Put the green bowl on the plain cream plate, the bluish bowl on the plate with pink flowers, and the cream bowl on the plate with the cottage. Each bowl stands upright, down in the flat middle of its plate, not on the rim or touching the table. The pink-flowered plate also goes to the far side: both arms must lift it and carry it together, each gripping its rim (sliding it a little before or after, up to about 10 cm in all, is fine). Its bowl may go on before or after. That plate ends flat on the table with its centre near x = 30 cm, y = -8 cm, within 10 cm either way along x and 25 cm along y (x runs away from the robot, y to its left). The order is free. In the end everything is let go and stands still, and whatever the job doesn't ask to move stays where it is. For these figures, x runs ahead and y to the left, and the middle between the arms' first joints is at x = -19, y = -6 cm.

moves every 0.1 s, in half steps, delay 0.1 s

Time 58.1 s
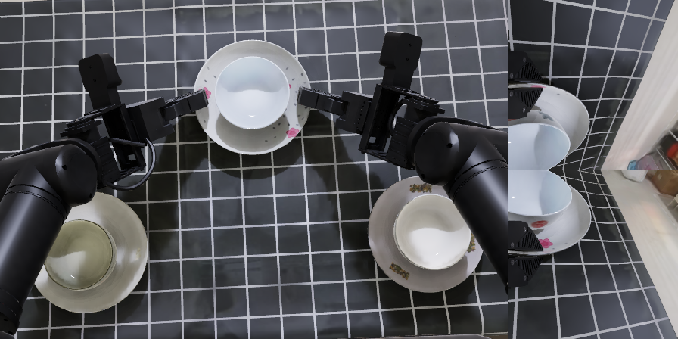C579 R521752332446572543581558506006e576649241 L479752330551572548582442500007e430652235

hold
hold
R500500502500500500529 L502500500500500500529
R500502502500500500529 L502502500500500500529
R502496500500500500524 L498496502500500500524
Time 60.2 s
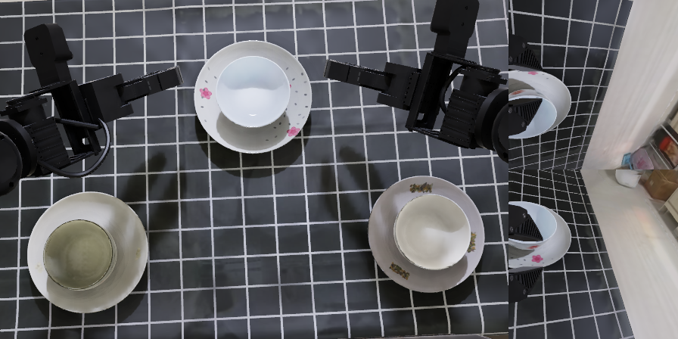C579 R532727334446572544581558506033e592646232 L469727330551571548581442499034e414649225

hold
hold
hold
hold
hold
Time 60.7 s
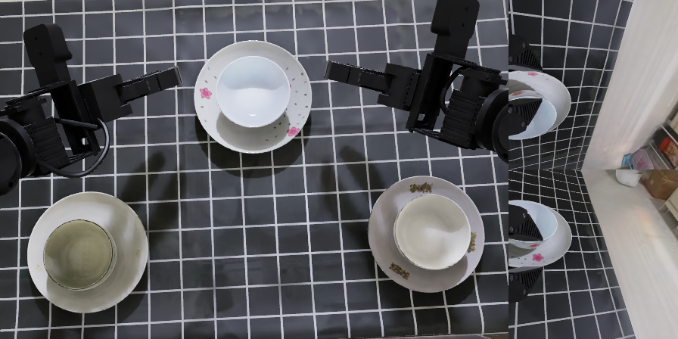C579 R532727333446572543582558506033e592646232 L469727330551571548581442499034e414649225

hold
hold
hold
hold
hold
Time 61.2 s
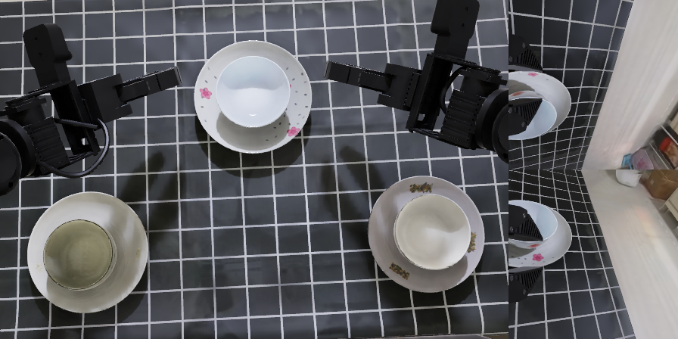C579 R532727333446572543582558506033e592646232 L469727330551571548581442500034e414649225

hold
hold
hold
hold
hold
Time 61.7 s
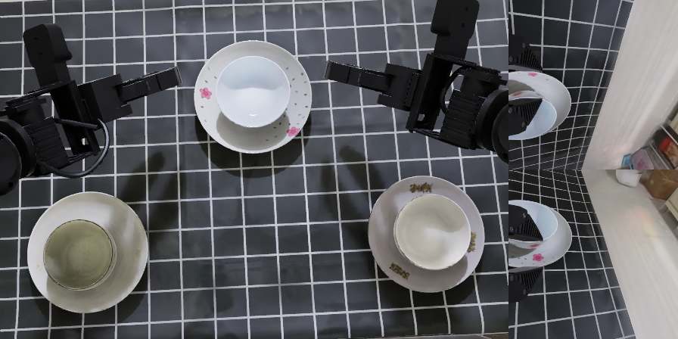C579 R532727333446572543582558506033e592646232 L469727330551571548581442500034e414649225

done
